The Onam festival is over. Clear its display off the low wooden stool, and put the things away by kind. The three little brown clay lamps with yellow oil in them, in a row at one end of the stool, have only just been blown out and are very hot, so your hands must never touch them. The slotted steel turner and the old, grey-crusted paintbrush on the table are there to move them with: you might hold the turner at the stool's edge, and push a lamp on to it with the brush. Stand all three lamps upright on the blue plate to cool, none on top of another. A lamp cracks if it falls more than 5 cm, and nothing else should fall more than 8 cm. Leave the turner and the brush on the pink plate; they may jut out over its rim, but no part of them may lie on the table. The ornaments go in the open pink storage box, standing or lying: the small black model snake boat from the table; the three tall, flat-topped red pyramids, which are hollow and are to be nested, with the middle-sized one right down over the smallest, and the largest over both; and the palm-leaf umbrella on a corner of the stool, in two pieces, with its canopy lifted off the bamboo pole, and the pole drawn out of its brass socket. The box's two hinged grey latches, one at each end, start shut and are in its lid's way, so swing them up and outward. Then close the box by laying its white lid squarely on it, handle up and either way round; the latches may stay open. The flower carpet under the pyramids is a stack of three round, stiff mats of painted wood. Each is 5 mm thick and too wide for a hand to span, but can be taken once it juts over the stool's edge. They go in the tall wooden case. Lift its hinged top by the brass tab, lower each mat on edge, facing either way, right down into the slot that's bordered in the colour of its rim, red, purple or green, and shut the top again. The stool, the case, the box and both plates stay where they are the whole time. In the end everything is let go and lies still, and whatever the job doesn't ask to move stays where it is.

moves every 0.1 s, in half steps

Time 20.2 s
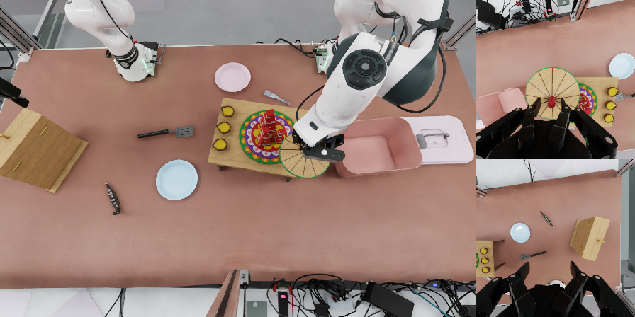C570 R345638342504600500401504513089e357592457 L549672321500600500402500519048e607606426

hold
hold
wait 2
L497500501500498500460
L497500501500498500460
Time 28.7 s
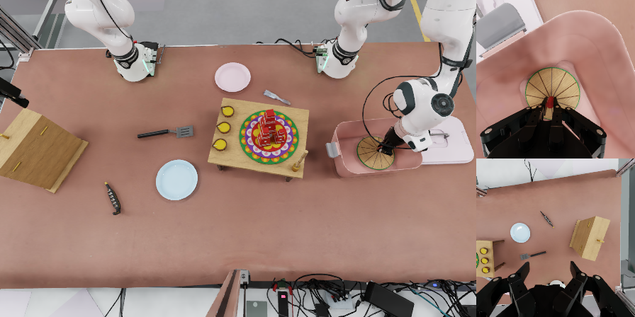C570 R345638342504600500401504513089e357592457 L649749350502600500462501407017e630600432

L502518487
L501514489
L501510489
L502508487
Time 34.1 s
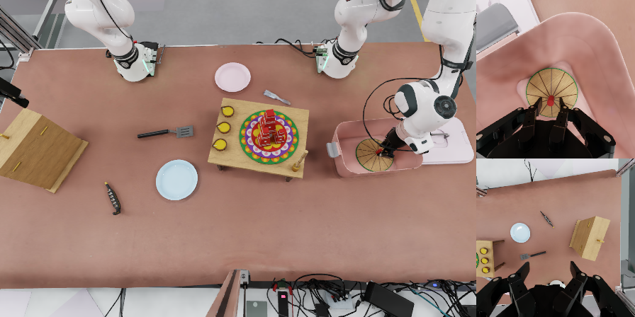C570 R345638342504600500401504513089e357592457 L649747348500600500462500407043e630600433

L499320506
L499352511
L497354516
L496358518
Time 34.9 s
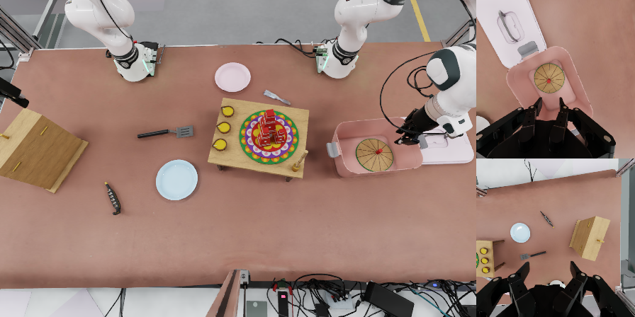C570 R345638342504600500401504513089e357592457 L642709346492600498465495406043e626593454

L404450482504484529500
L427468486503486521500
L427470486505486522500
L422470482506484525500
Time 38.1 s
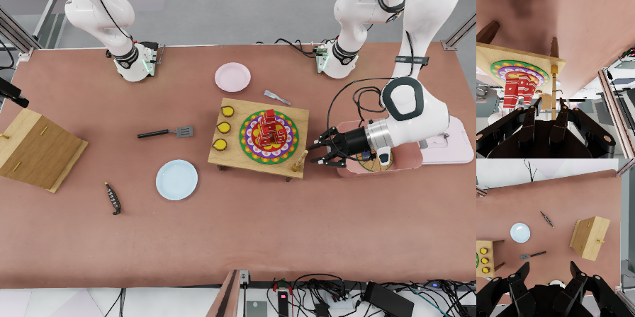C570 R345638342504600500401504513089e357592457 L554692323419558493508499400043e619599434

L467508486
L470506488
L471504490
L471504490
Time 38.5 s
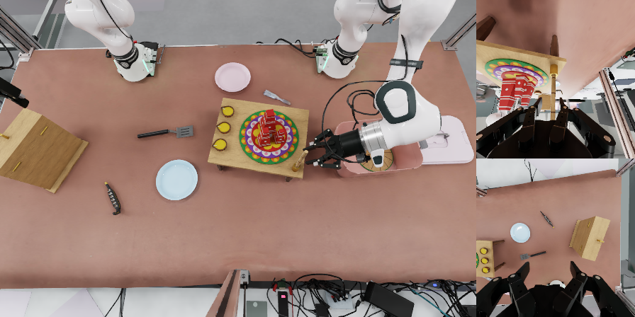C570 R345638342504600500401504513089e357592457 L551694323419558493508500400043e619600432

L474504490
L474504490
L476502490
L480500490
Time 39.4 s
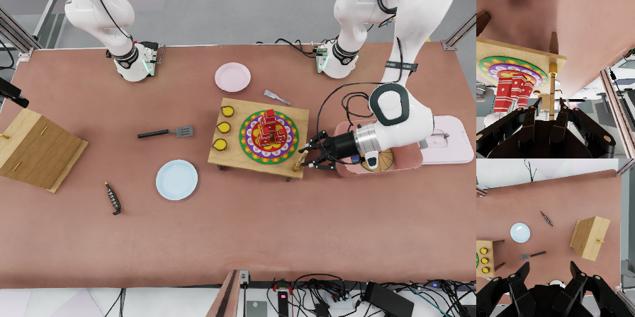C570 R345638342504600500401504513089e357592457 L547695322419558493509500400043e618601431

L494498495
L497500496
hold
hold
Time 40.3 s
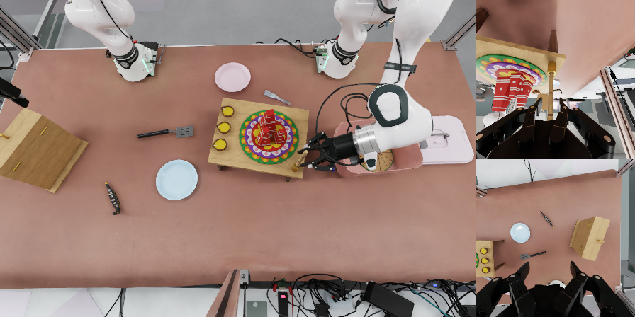C570 R345638342504600500401504513089e357592457 L546695321418557493509500400034e617601430

L501498503500500500460
L500498504501500498474
L500498504501500498489
L500498504501500498489
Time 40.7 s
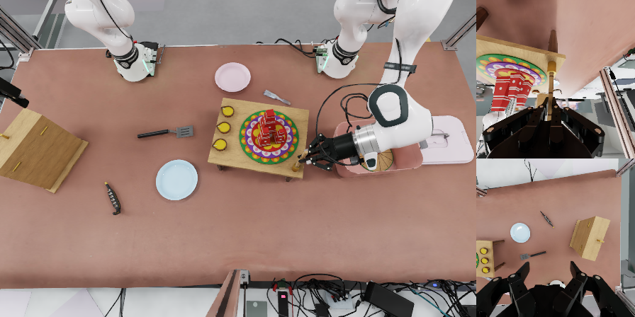C570 R345638342504600500401504513089e357592457 L546695321418557493509501400012e617601430

L500498504500500500489
L502498505
L502498505
L502498505
L502498505
L502498505
L502498505
L502500505
L502500505
L503500504
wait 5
L499482502
L499464502
L499446502
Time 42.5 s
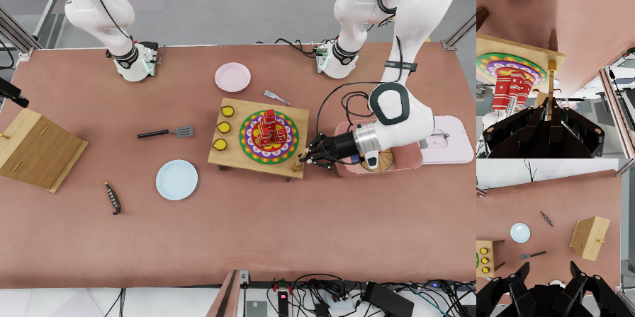C570 R345638342504600500401504513089e357592457 L546693321418557492510500400012e618600432

L499434502
L506420505501502494490
L513412506503502490490
L541442516503504475490
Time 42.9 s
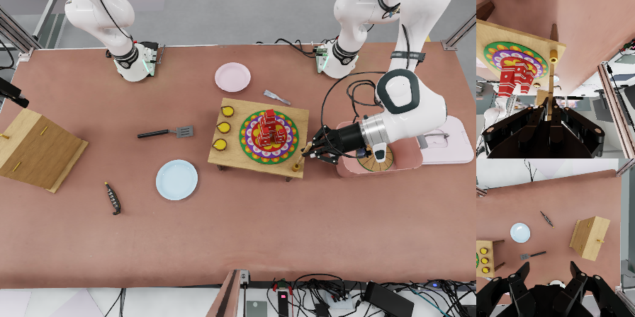C570 R345638342504600500401504513089e357592457 L547682322419558491511500401012e618598437

L567474522504504464490
L584508528506502456490
L592528531505502453490
L575532528506502461490
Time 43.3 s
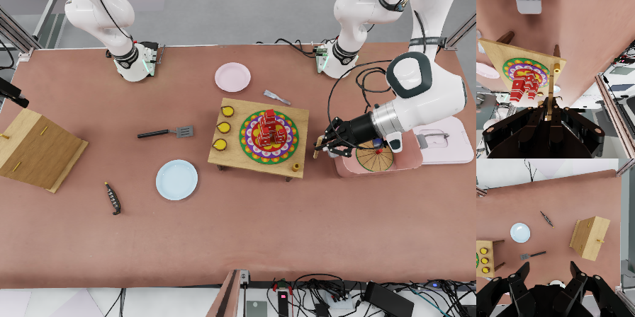C570 R345638342504600500401504513089e357592457 L558681327431572493510500400012e619595444

L575534528504502460490
L578536527503500457490
L569532523503500462490
L574530523502500459490
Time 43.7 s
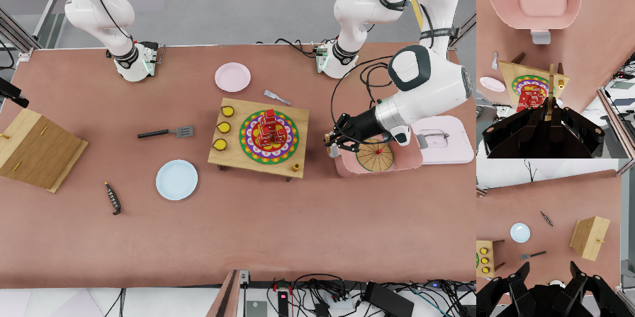C570 R345638342504600500401504513089e357592457 L568686332445583496509502400012e620594448

L581530522501500456490
L573526515500500460490
L576526517498500459490
L584528519499500457490
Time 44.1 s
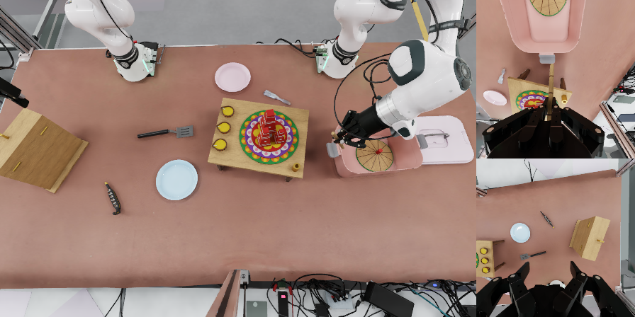C570 R345638342504600500401504513089e357592457 L579690337461592498509502400012e620593452

L574524516499500462490
L579524516500500460490
L585526517500500455490
L576522513498500459490
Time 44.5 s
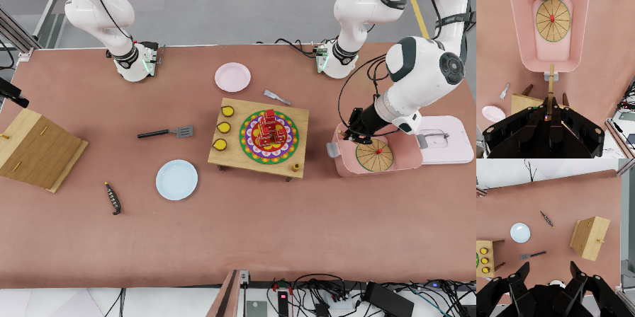C570 R345638342504600500401504513089e357592457 L590695341479598500509502400012e620593455

L578522514498500459490
L582522515499500457490
L572518513497500461490
L573518514498502459490
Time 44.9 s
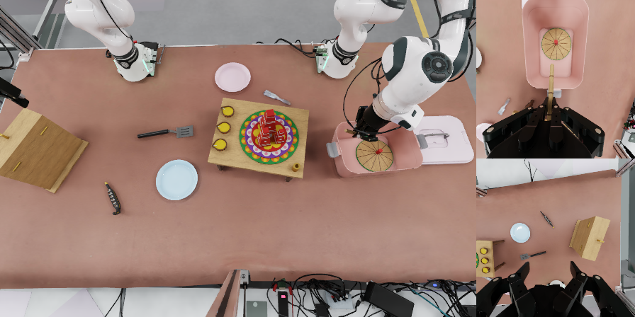C570 R345638342504600500401504513089e357592457 L601700346497600502510502401012e620592456

L582520515498502454490
L573516511497502461490
L576516513498502459490
L584516514499502457490
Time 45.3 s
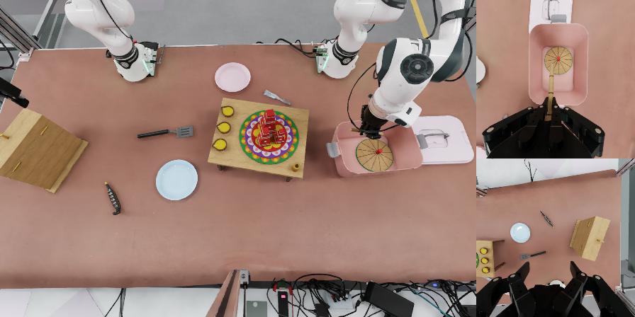C570 R345638342504600500401504513089e357592457 L611704350516599503510502401012e620592458

L577512511498502459490
L580512514499502457490
L586512515500502455490
L577508511500502460490
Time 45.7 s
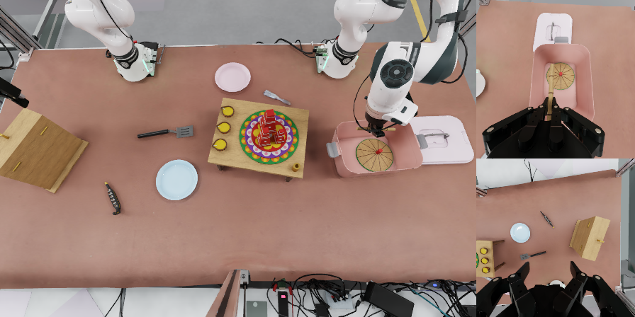C570 R345638342504600500401504513089e357592457 L621708355534594505510501401012e620592458

L575516510500502460490
L578524509500504460490
L564520502499504466490
L551542496501504471490
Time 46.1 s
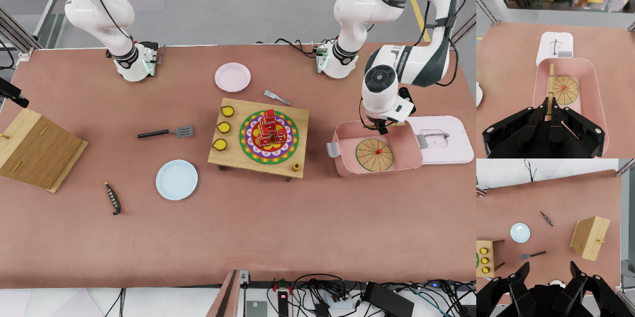C570 R345638342504600500401504513089e357592457 L631712360548587506511501401012e620592457

L542560487499504475490
L533562478499504479490
L518580471498504486490
L509590464497504492490
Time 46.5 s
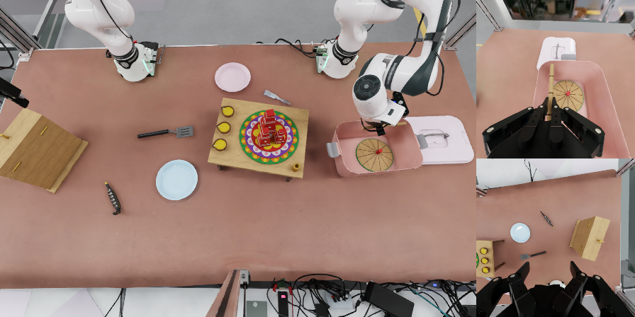C570 R345638342504600500401504513089e357592457 L636721363556583507511501401012e619593452

L505598462495504496490
L503576462497506496490
L503580462497506496490
L504582460497506496490
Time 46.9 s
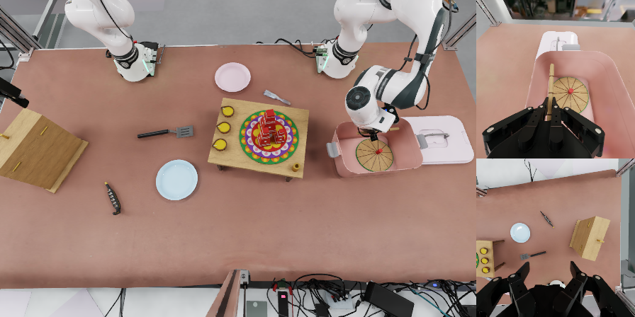C570 R345638342504600500401504513089e357592457 L636732363556582508511501401012e619595444

L502588459495506497490
L502576459496504498490
L502572459
L503564457496504498490
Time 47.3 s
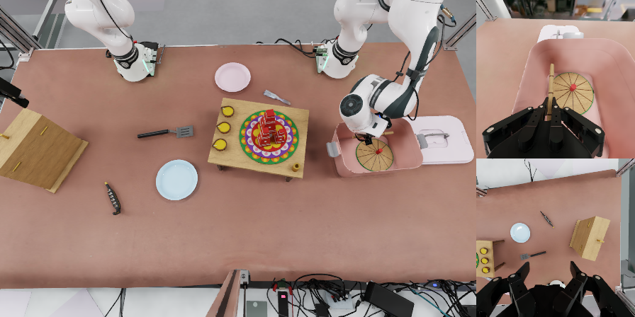C570 R345638342504600500401504513089e357592457 L636742363557582507511501401012e620599435

L503560457496506500490
L501562467
L500558473
L500556478
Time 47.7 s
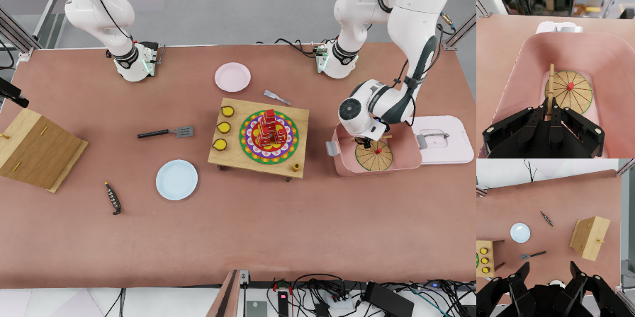C570 R345638342504600500401504513089e357592457 L636747361557582506511500401012e620601431

L500550478
L500546473
L500542473
L501542471
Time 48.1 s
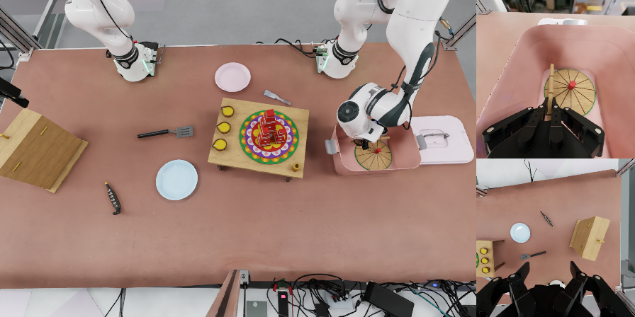C570 R345638342504600500401504513089e357592457 L636751362556582507511500401012e620602428

L498540472
L498534472
L498528472
L498524472
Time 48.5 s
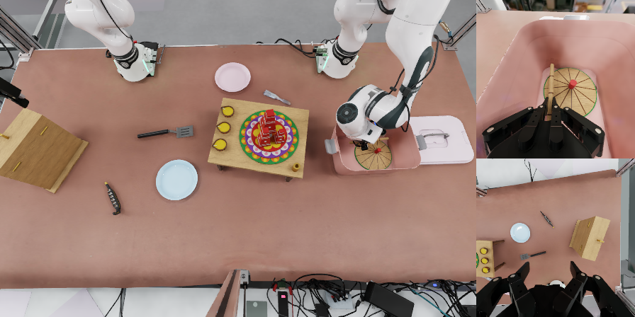C570 R345638342504600500401504513089e357592457 L636753362557582507511501401012e620603426

L498522472
L498518472
L498512477
L500504482
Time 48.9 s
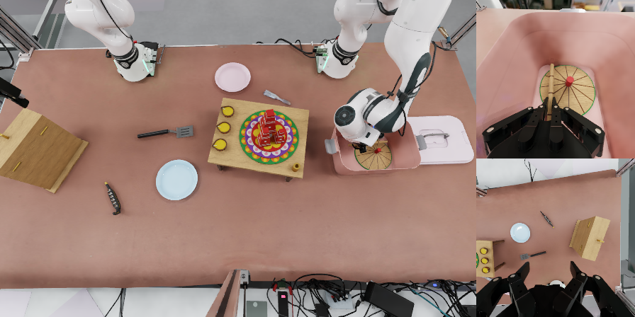C570 R345638342504600500401504513089e357592457 L636756360557582505509500400012e620605424

L501498489
L500494496
L499494502
L498494504
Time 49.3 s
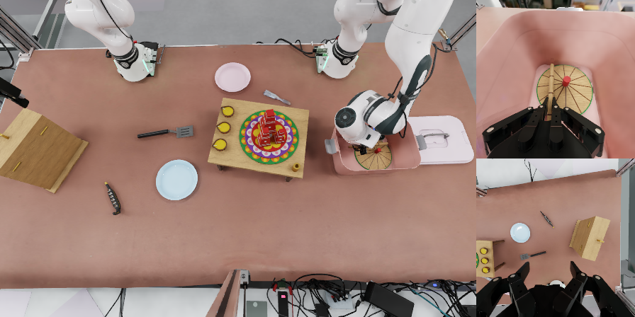C570 R345638342504600500401504513089e357592457 L636756358557582505509499400012e620606422

L499494506
L500494504
L502494505
L502494505
L502494505
L502494505
L502494505
L502494505
L502494505
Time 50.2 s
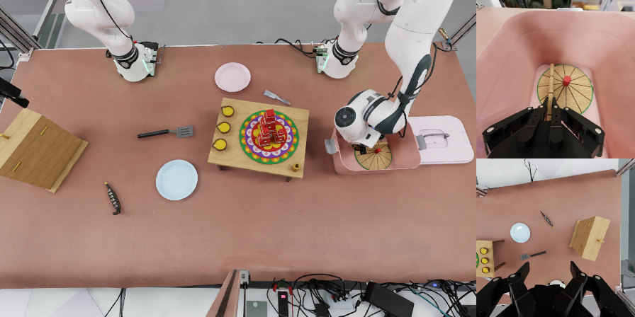C570 R345638342504600500401504513089e357592457 L636756358557582504509499400012e621606423

L501496503
hold
hold
hold
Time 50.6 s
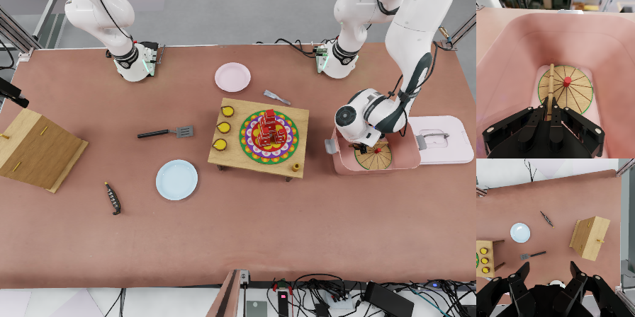C570 R345638342504600500401504513089e357592457 L636755358557582504509499400012e620605424

hold
L500502500501500498519
L500502500501500498519
L500502500501500498519
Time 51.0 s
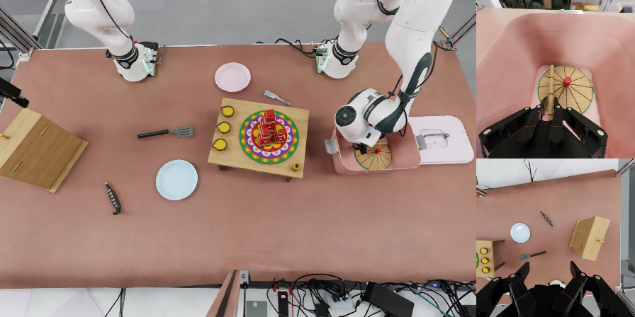C570 R345638342504600500401504513089e357592457 L636755358557582504509499400025e620605424

L500502500501500498510
hold
hold
hold
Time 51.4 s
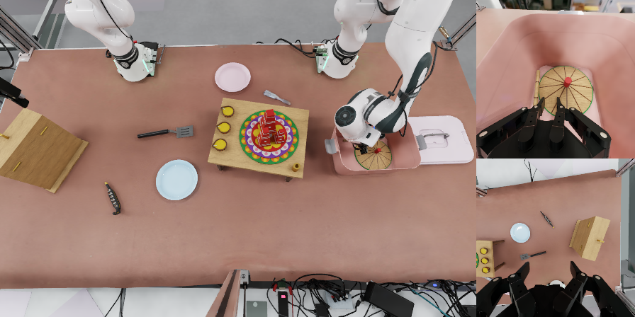C570 R345638342504600500401504513089e357592457 L636755359557582504509499400030e620605424

hold
L499502497
L499504497
L499504497
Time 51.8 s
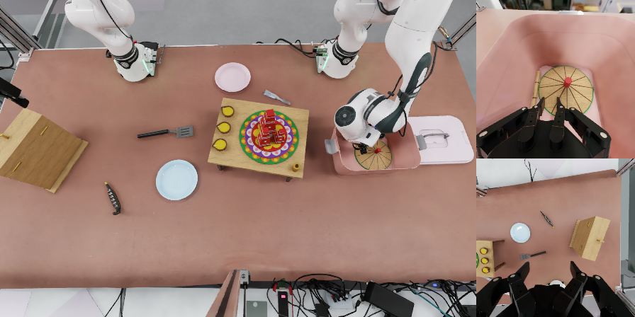C570 R345638342504600500401504513089e357592457 L636755359557582505509499400030e620605424

L499504497
L499504497
L499504497
L499504497
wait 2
L500500496
hold
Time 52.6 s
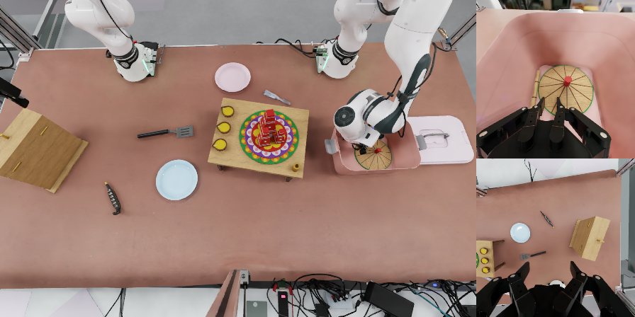C570 R345638342504600500401504513089e357592457 L636756358557582505508500400030e620606423

hold
hold
hold
hold
L496452498500498500515
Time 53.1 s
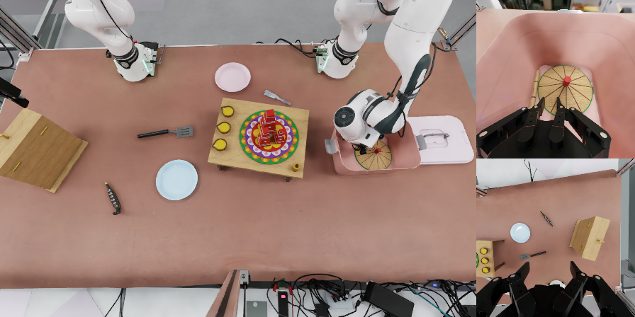C570 R345638342504600500401504513089e357592457 L636755358557582504509499400030e620606423

L492404498500498500515
L486358497499500502515
L477324502
L480358510
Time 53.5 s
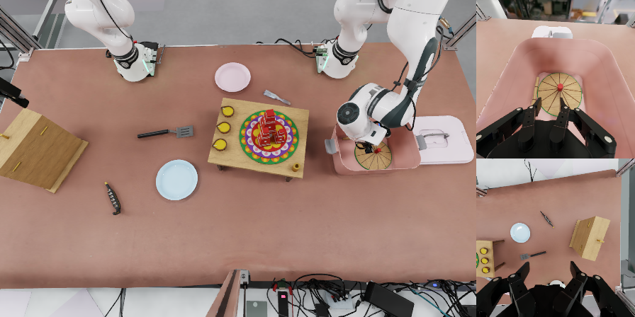C570 R345638342504600500401504513089e357592457 L635743355559581504509498400045e620601430

L478360518502500505500
L474368525504500506500
L449378526507500512500
L424382519505502518500
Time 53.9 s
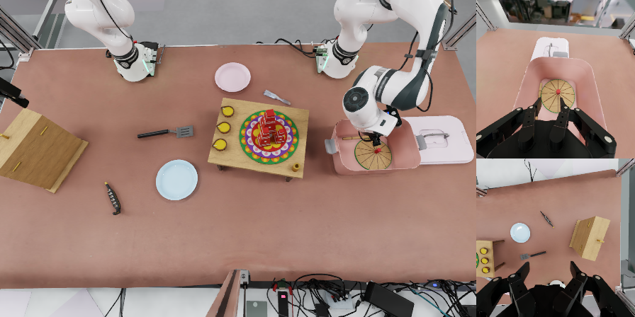C570 R345638342504600500401504513089e357592457 L632721354559581504509498400045e618595444

L404406513503502521500
L398432513503504521500
L395452514505504522500
L420472514506504519500
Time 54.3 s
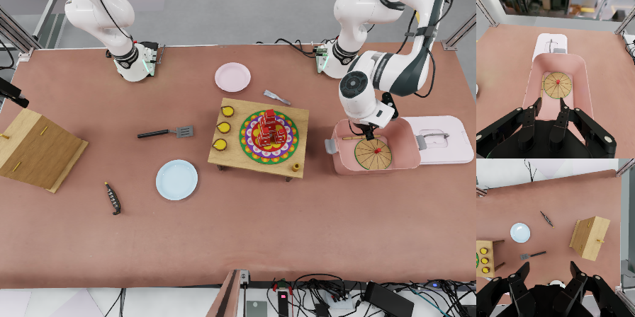C570 R345638342504600500401504513089e357592457 L618711354552585502508497400045e617594451

L421474511506502521500
L418472509506502521500
L407466508506502523500
L420468508506504521500
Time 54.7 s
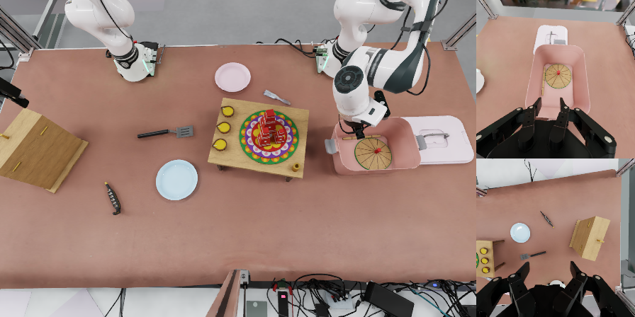C570 R345638342504600500401504513089e357592457 L607708353546589502507498400045e616593452

L416468508506504521500
L412468508505504522500
L403466508505504522500
L420470508504504520500
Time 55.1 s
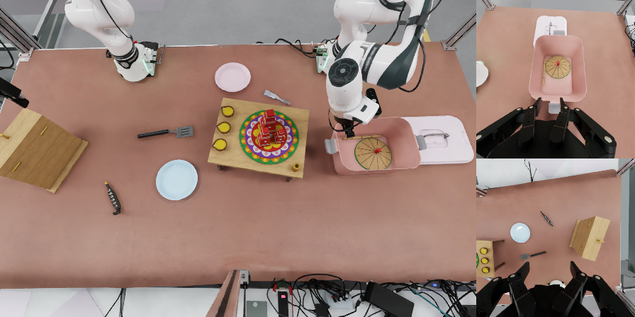C570 R345638342504600500401504513089e357592457 L595704353540592501506498400045e615593452

L417468506506504521500
L412470506506504521500
L403466504506504523500
L418474504506504521500
